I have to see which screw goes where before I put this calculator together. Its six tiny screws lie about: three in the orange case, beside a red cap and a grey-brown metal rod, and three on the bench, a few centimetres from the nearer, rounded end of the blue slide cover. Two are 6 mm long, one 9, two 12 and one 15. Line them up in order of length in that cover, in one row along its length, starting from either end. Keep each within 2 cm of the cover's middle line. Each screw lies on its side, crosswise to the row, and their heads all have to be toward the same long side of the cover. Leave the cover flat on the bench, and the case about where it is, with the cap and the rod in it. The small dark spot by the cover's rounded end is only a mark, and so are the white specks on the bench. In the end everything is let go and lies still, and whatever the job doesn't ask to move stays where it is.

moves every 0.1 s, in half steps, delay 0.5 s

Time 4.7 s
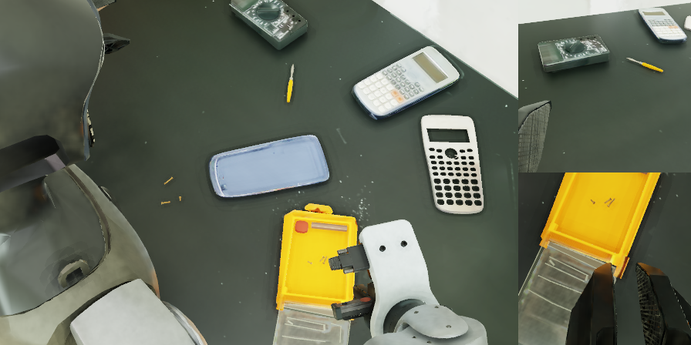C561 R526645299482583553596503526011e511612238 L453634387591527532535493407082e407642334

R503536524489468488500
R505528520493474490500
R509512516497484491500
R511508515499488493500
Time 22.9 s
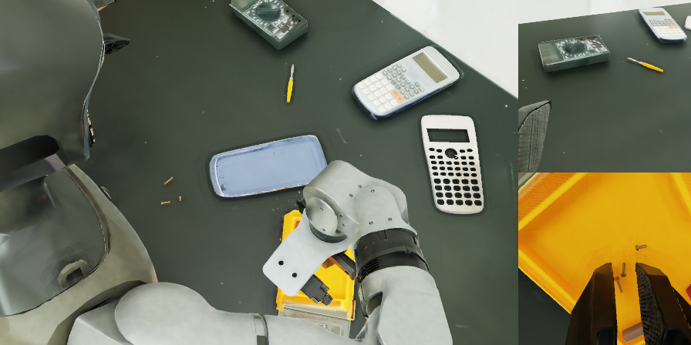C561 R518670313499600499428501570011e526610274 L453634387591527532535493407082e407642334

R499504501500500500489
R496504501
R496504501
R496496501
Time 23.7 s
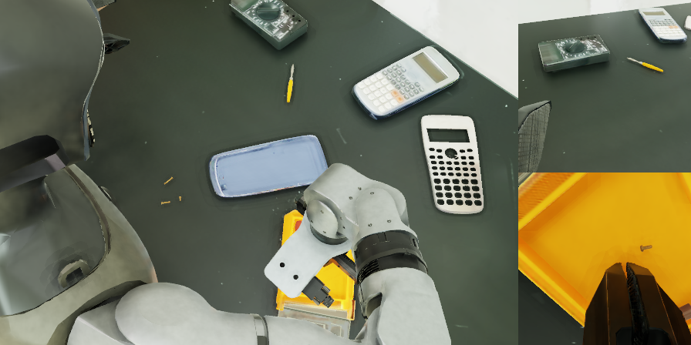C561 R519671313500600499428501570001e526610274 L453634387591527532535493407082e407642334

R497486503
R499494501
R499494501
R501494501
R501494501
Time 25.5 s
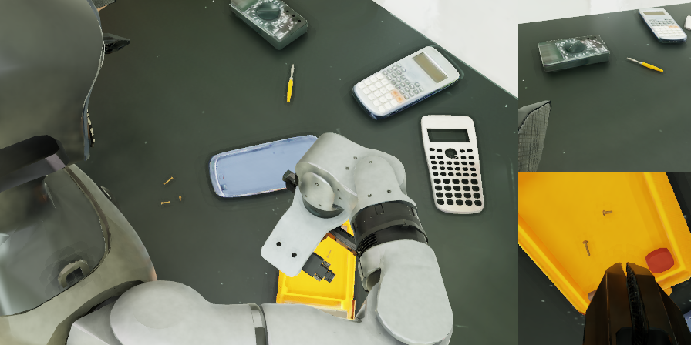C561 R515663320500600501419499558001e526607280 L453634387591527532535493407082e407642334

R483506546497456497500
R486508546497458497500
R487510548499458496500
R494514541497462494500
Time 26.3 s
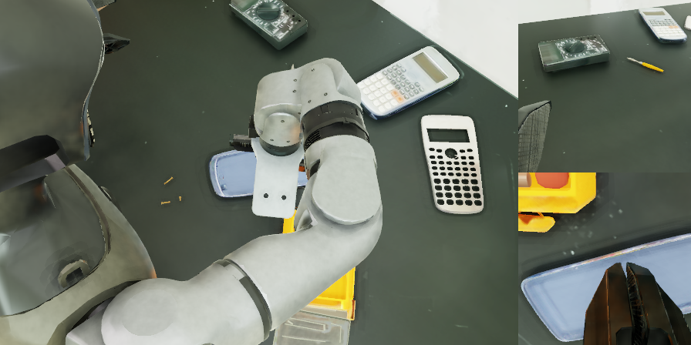C561 R504663338497600500400497507001e514607304 L453634387591527532535493407082e407642334

R510518507499490493500e480486513
R507520507499492496500
R506520503499494496500
R508514506499494493500
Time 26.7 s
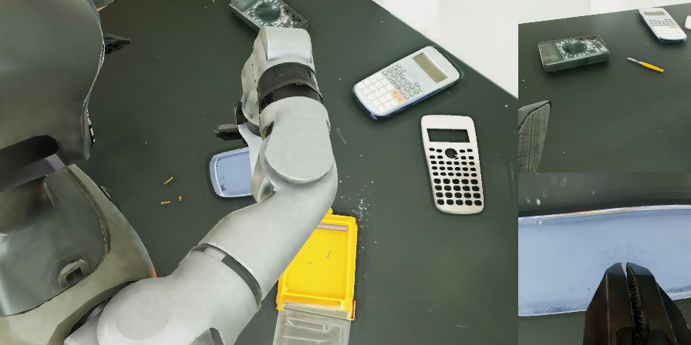C561 R500665345497600500401497488001e505605312 L453634387591527532535493407082e407642334

R514512506499494493500
R515512505499494493500
R517512506500494492500
R515508505499494490500
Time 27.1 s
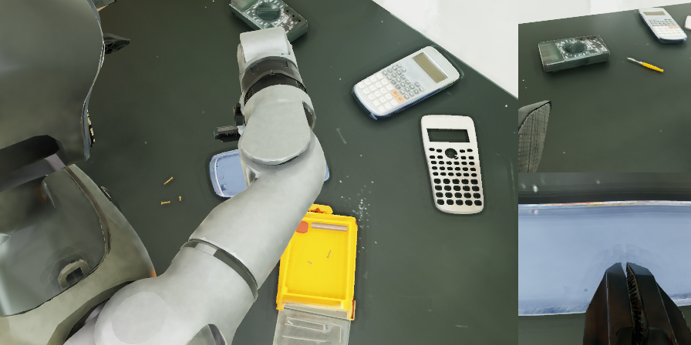C561 R500667346497600500402497482001e502603314 L453634387591527532535493407082e407642334

R517504501499496490500
R518502499499498490500
R518500499500498492500
R516500499499498493500
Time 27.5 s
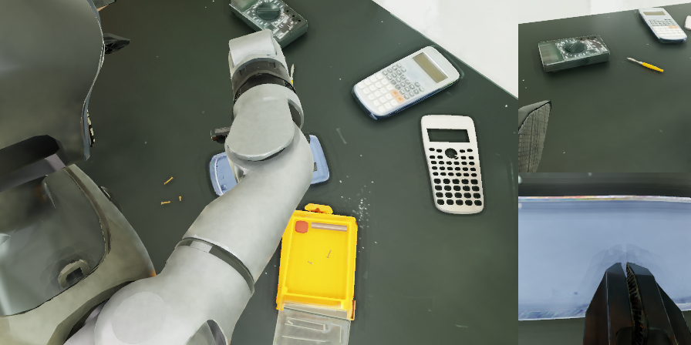C561 R499669348496600499402496480001e500604315 L453634387591527532535493407082e407642334

R513500499499498493500
R513500499500500494500
R508500500
hold
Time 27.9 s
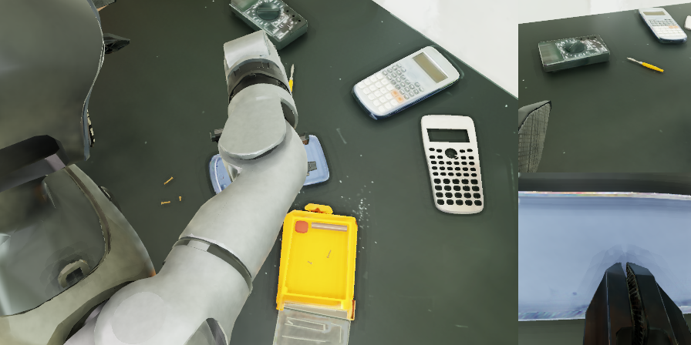C561 R499670348497600499402497478001e499604315 L453634387591527532535493407082e407642334

hold
hold
hold
R500502500
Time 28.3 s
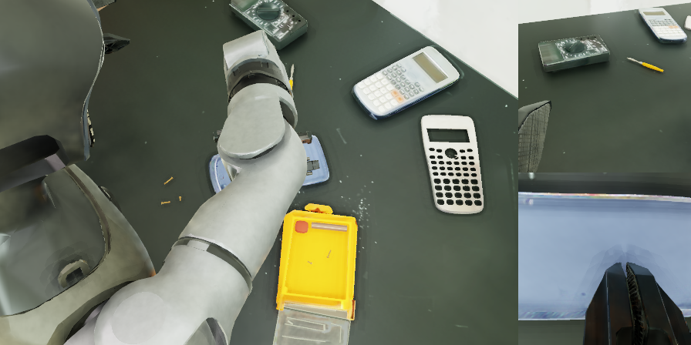C561 R501670348499600499403499478001e498604315 L453634387591527532535493407082e407642334

hold
R500502500500500500514
R499504499500500500512
R499496499500500500507
R499488499
R506470483497508500500
R515456472496518501500
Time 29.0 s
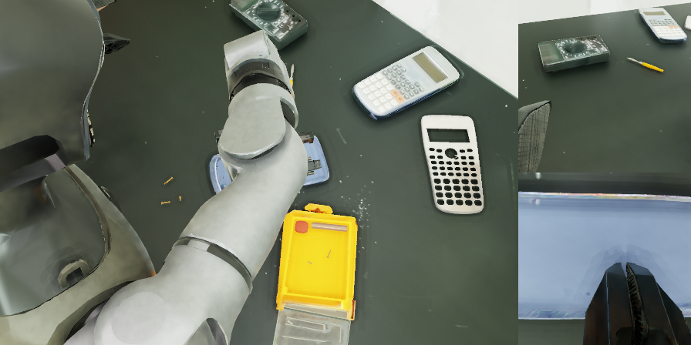C561 R501670348500600499402500478003e499604315 L453634387591527532535493407082e407642334

R523458454493528504500e549468473
R523468446491534505500e551474466
R523482437489538505500
R525490433487540507500
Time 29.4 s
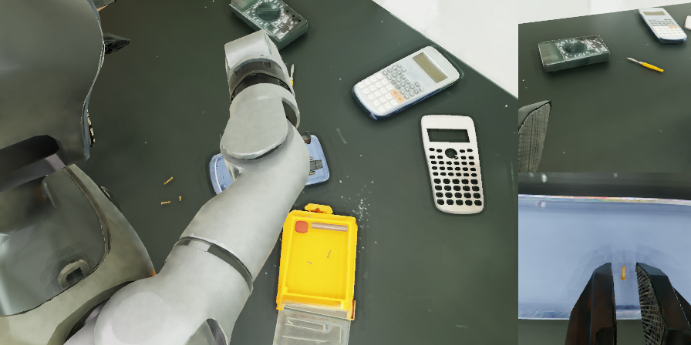C561 R502669347502600499402501478012e500604315 L453634387591527532535493407082e407642334

R525498433487538509500
R525500439490538510500
R514500462494524505500
R507504469496522507500
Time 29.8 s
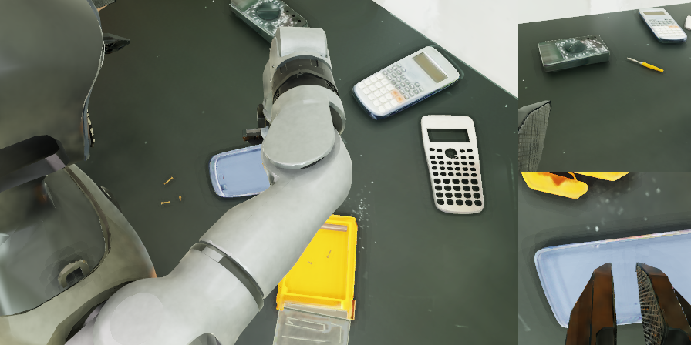C561 R509663341503600496400503495012e508599310 L453634387591527532535493407082e407642334

R511508471496520507500
R517508468496524507500
R511504476497518506500
R506506483498514504500
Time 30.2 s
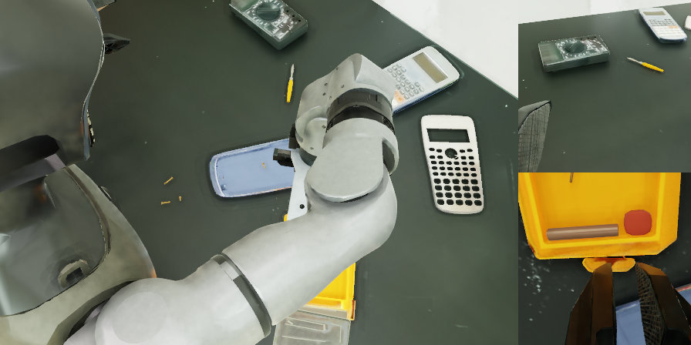C561 R517662328500599488402503522012e517599302 L453634387591527532535493407082e407642334

R505510487500510503500
R502512490501508504500
R502508493501508504500e501494499
R502506496500506503500e500492500
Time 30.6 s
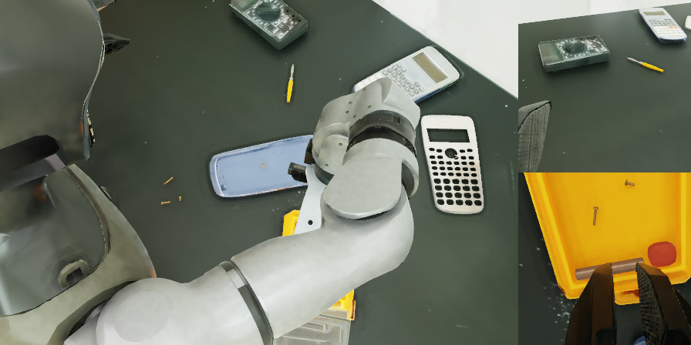C561 R520664322496599484406502533012e520600298 L453634387591527532535493407082e407642334

R504506493499506501500
R502508496500506503500
R502508496500506503500
R502504496
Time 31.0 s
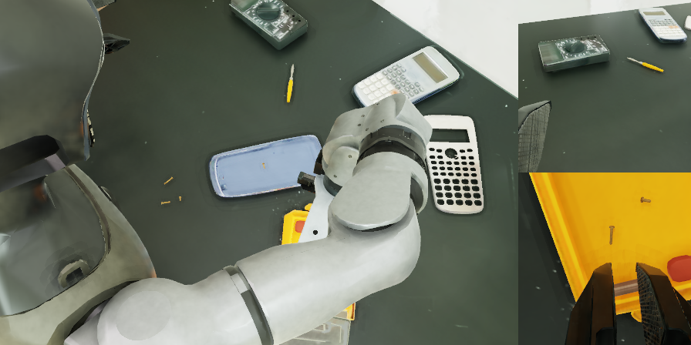C561 R521666319494598483408501539012e521600296 L453634387591527532535493407082e407642334

hold
hold
hold
hold
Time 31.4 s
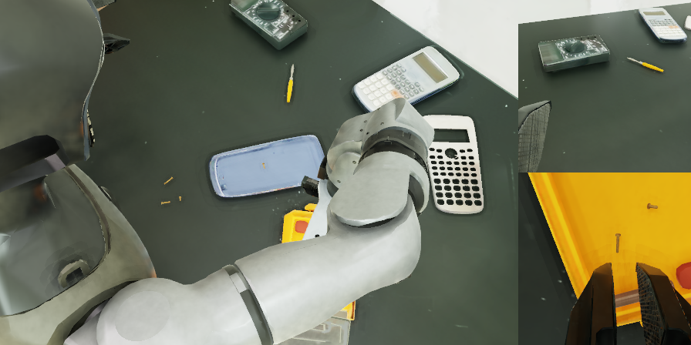C561 R522667318493598483409501542012e521600296 L453634387591527532535493407082e407642334

hold
hold
hold
R496502498
R496504493
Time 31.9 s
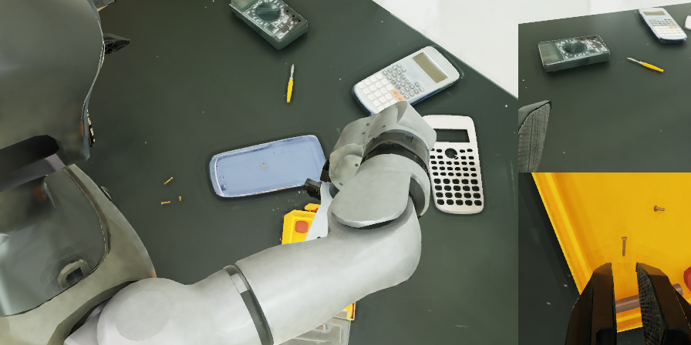C561 R523667318493598482410501543012e521600296 L453634387591527532535493407082e407642334

R496504490
R495502494
R496506498
R497510500
R500508500
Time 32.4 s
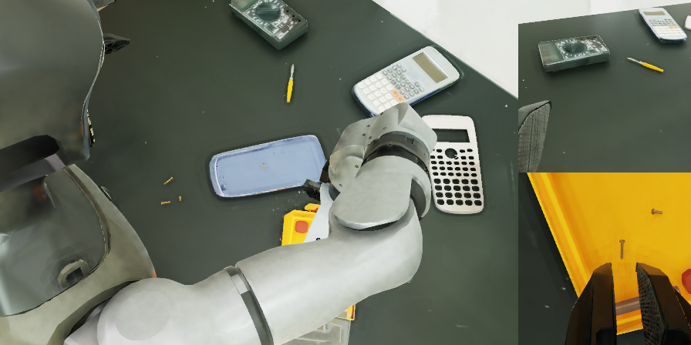C561 R522668317492598483410500543012e521600295 L453634387591527532535493407082e407642334

R503504503
R503502503
hold
hold
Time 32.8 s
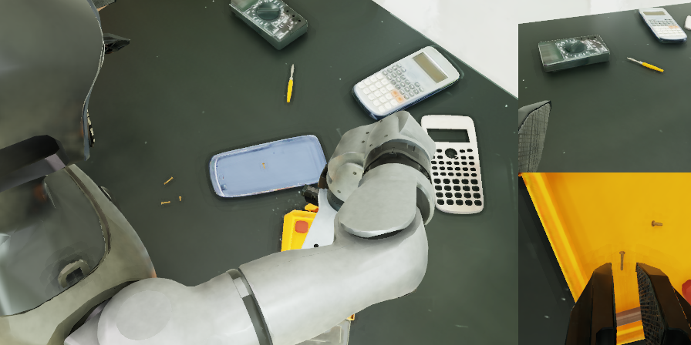C561 R521668316492598483410500543012e522600294 L453634387591527532535493407082e407642334

hold
R501506501
R501514501
R501510501
